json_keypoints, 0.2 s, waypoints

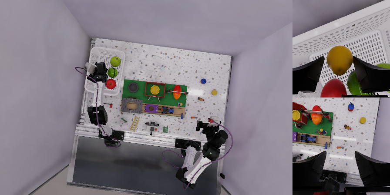R 208 -337 236, 74 12 -66, 15 -99 -1, 84. L 452 455 56, 24 59 -77, 92 -38 0, 87. Camera 274 52 1429, 4 1 -100, 13 -99 -1
{"right": {"points": [118.4, -350.8, 315.3, 200.0, -285.5, 236.9, 215.2, -388.0, 235.8]}, "left": {"points": [423.6, 384.4, 148.5, 501.8, 435.1, 56.0, 403.1, 475.8, 56.5]}}

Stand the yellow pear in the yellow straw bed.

{"left": {"points": [427.6, 383.7, 141.1, 506.7, 431.5, 47.7, 409.1, 474.9, 48.3]}}
